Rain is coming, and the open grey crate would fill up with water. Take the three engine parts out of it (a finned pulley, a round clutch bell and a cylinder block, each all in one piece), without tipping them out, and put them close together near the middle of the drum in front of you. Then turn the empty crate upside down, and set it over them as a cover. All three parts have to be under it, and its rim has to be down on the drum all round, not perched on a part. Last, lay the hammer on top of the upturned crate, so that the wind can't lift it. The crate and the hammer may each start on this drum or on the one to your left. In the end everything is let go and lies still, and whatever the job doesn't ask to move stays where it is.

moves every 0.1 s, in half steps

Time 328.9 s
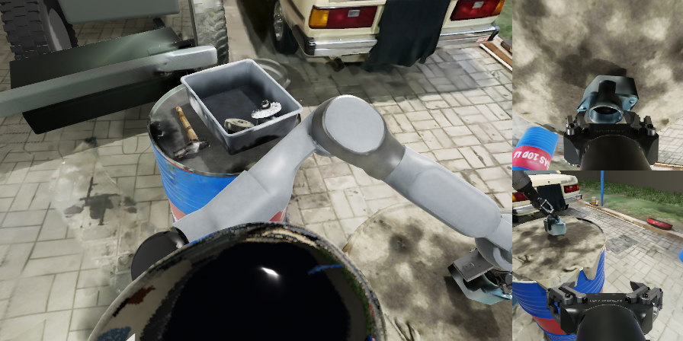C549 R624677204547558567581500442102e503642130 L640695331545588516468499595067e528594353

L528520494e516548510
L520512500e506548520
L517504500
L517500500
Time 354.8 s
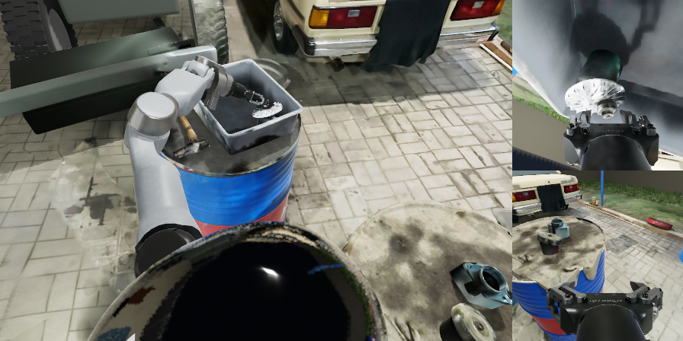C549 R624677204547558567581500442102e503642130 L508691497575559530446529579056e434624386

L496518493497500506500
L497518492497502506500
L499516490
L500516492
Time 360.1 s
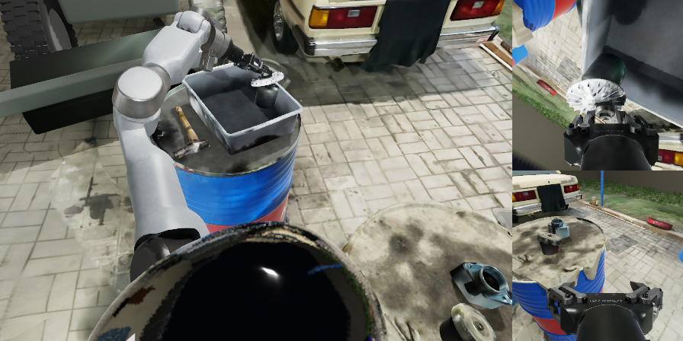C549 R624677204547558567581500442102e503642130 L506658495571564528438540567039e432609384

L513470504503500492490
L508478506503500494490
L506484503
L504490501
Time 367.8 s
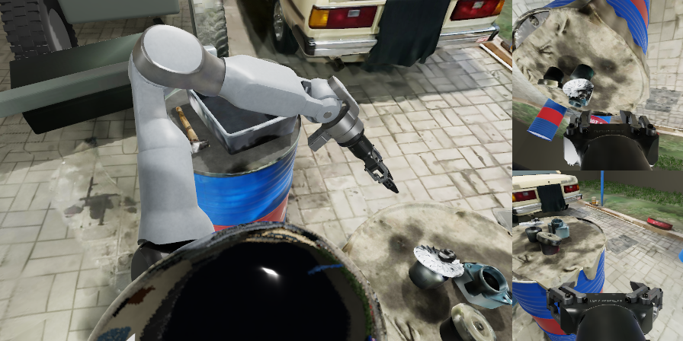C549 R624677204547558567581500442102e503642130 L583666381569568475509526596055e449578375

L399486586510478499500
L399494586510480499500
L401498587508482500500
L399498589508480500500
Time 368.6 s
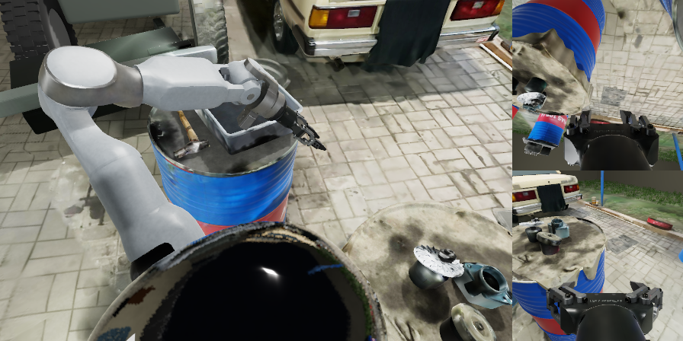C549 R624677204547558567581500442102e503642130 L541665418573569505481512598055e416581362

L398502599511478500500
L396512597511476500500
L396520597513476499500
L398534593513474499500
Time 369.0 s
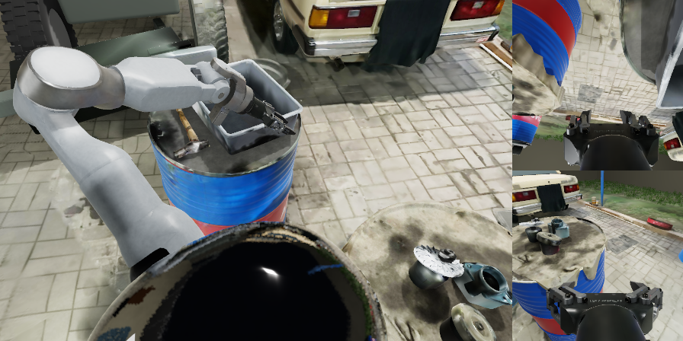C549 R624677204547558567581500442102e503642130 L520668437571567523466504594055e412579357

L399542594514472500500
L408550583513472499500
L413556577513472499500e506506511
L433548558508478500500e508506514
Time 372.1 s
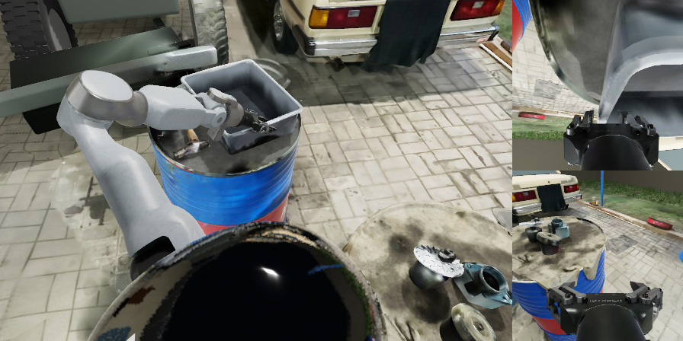C549 R624677204547558567581500442102e503642130 L510695469562562548444493582035e416598372

L500500500500500500460
L500502497499500501474
L500502497499500501488
L499502501500500500495
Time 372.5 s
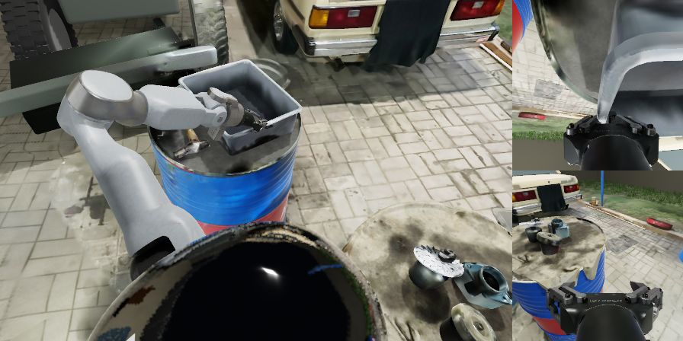C549 R624677204547558567581500442102e503642130 L510695469562562547444493582005e416598372

L499502501500500500495
L499500501500500500495
L499486499496500499495
L500470497493500496495
L504440496486500491495
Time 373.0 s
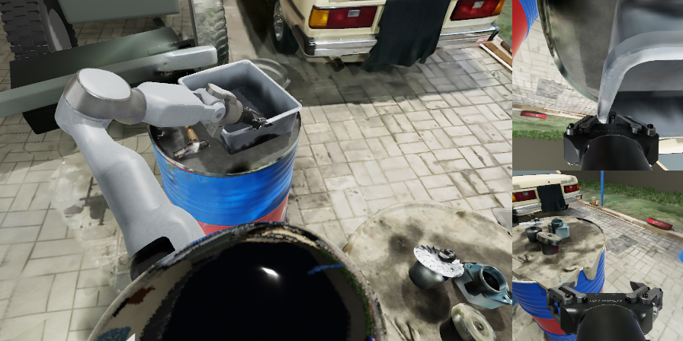C549 R624677204547558567581500442102e503642130 L510691468563563545444498583006e415596371

L507416496483500489495
L511382494477500483495
L513364493472500480495
L511348494466500474495e509460483
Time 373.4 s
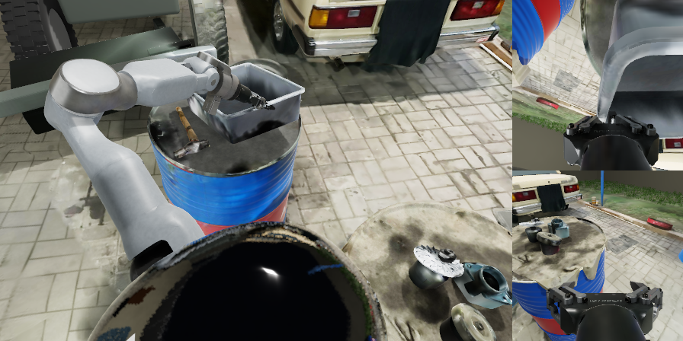C549 R624677204547558567581500442102e503642130 L511673466569564533444518581005e414591367

L510346493462498473495e520460492
L504352499469498477495
L501358501477498483495
L504382499489496489495e534440480
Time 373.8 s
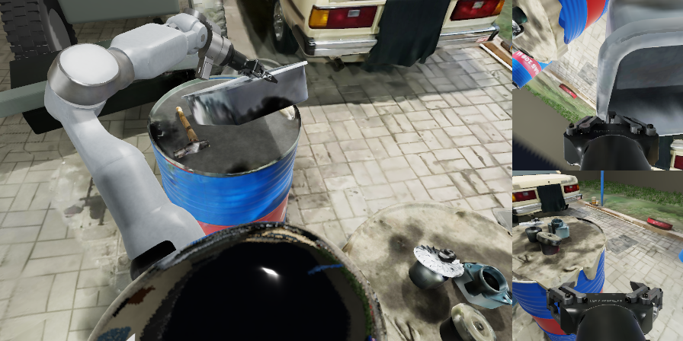C549 R624677204547558567581500442102e503642130 L512643463579559518449548571005e418583365

L510396496497496492495e540426472
L533424470500496497495
L555436451497492497495
L588448418497494494495e526426441
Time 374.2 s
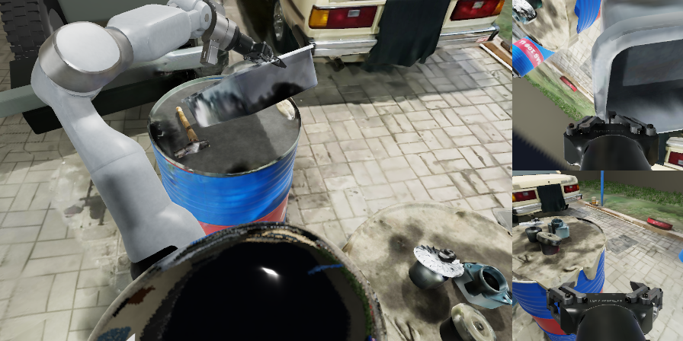C549 R624677204547558567581500442102e503642130 L520629457579557521445551566005e424570358

L606458403497496494495e538420437
L608474396493496496495
L609482394490494493495
L612468394486494486495
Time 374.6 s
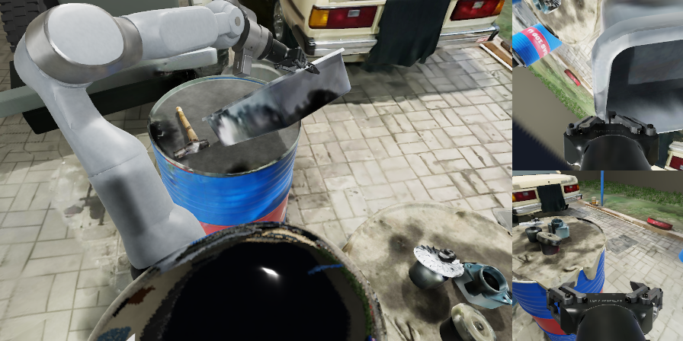C549 R624677204547558567581500442102e503642130 L541623438581554523444559559005e430557347

L611462396482496482495
L605454401475496477495
L602442404469496472495
L597434410466496466495
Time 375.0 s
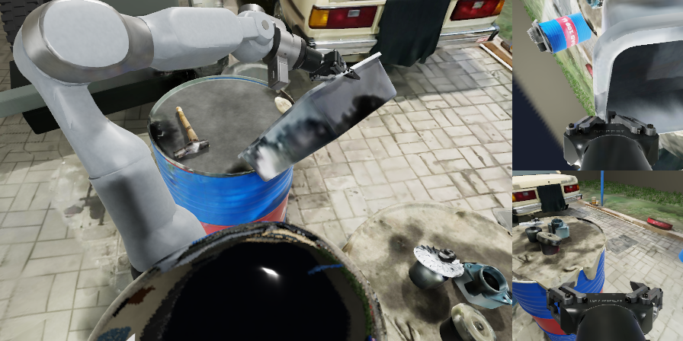C549 R624677204547558567581500442102e503642130 L562614419589543516455579541005e434553343

L589432417463496463495e484514513
L587430420462496462495e479522524
L587424420463498460495
L579428424468498465496
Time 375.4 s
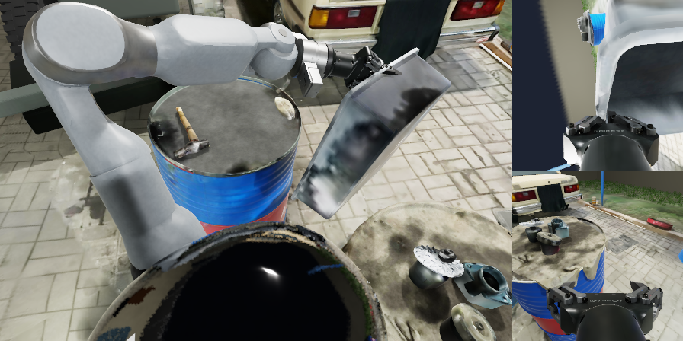C549 R624677204547558567581500442102e503642130 L579601404597522511476596514005e433556346

L570438431469498466496
L554448446476498473496e498518527
L540458458483500480495e498516524
L520472477492500489496
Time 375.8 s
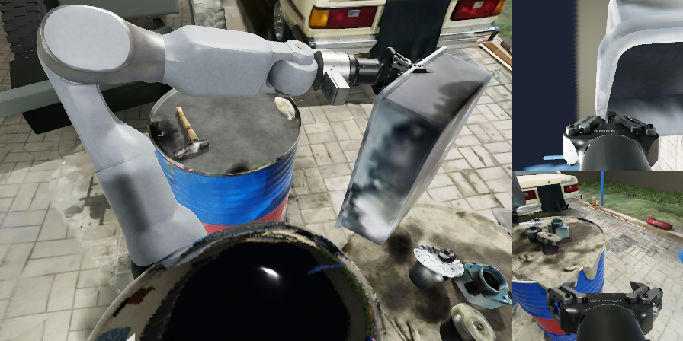C549 R624677204547558567581500442102e503642130 L588594395599509511491600498005e434558351

L507480490499502493495
L503484497
L501482499
L501480499
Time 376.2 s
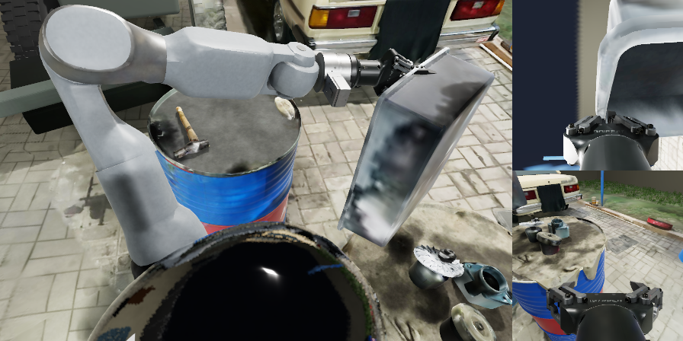C549 R624677204547558567581500442102e503642130 L589594395599508510492600498005e434559351

L501480499
L501484499
L500488497
L501494499
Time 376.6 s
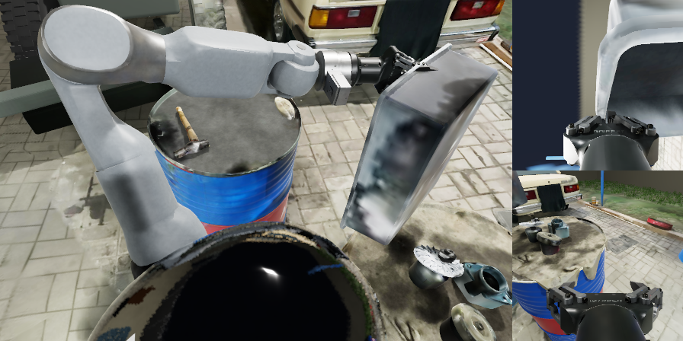C549 R624677204547558567581500442102e503642130 L589592395599507510493600498005e434559351

hold
hold
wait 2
L513500482497502497495
L527498462496504493496
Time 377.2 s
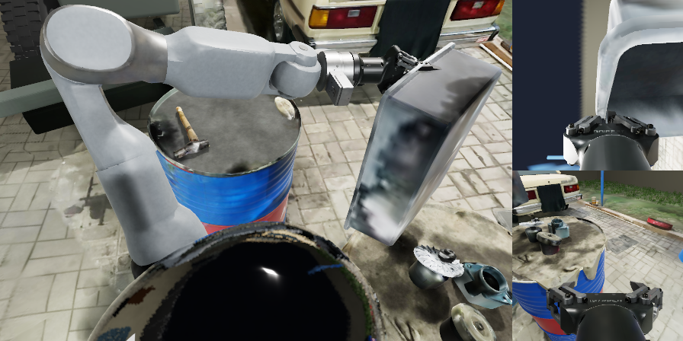C549 R624677204547558567581500442102e503642130 L591591393599504510496600497005e435559352

L547498428492508489495
L560502410487510487495
L573502389483514486495e548516543
L578502380482516484495e565520548
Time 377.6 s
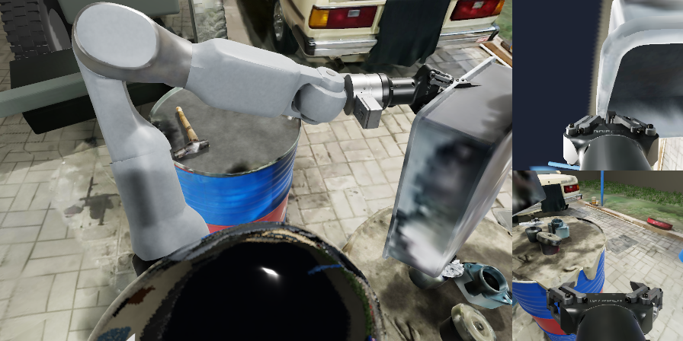C549 R624677204547558567581500442102e503642130 L602590378600496504505599489005e442560357

L580500376480516483495
L581500377482516484495
L581516377480516483495
L580526384477516480495e626538539
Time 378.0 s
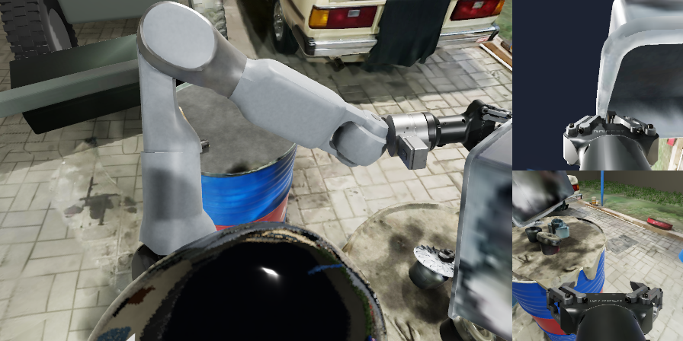C549 R624677204547558567581500442102e503642130 L620590351598480494518594471005e465563364

L565552413476514482495e623558544
L551566438475514483495
L533594470475510486495
L518610490476508487495
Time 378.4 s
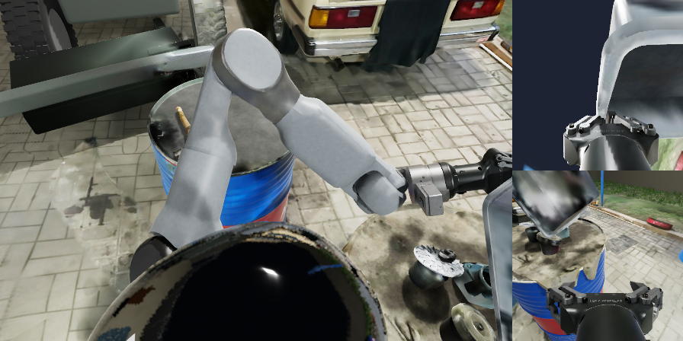C549 R624677204547558567581500442102e503642130 L629602340594467491526585455005e487574370

L506628517477506489495
L497634528477506489495e556628545
L493636535479504490495e541638544
L493630535479504490495
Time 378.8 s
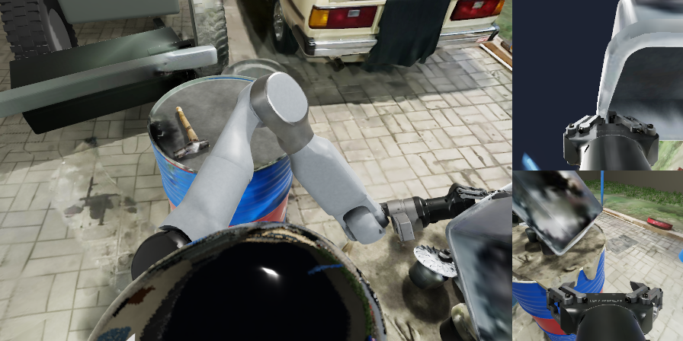C549 R624677204547558567581500442102e503642130 L629630345591458494531575441006e500599379

L496602521487504493494
L500584508494502497494e507592516
L500554497e493576516
L499546496
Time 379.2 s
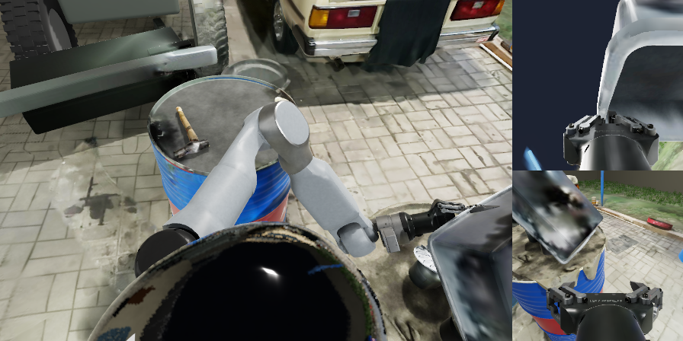C549 R624677204547558567581500442102e503642130 L628647349589454496533569436006e503617382

L500528492
L500526489
L500516486e496522504
L500508486e491516506
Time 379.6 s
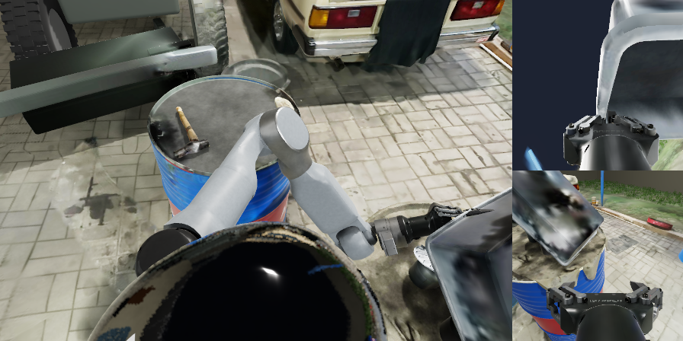C549 R624677204547558567581500442102e503642130 L628651350589454497533569436005e503622382

L499504487
L499502487
L499502487
L499504487
L499504490
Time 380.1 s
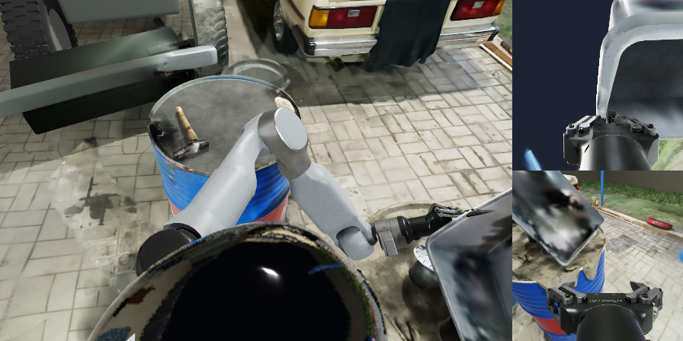C549 R624677204547558567581500442102e503642130 L628651349589454496533569436005e503622382

L499504493
L500502494
L499502496
hold
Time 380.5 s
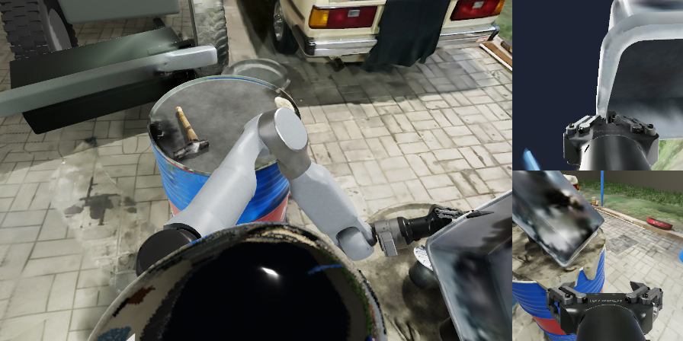C549 R624677204547558567581500442102e503642130 L628652348589454496533569436005e502622382

hold
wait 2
L499508504503504506508
L496516510506508511500
L491528514508512520500
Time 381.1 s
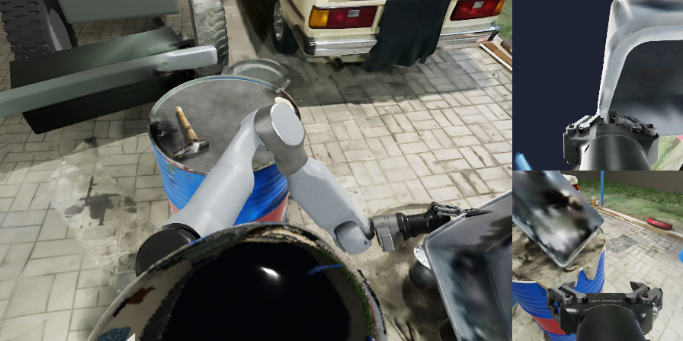C549 R624677204547558567581500442102e503642130 L628653349591459491526573437008e499619383

L490536518510516524508
L489542520510518527508
L489550520513520530508
L489552517514520531508
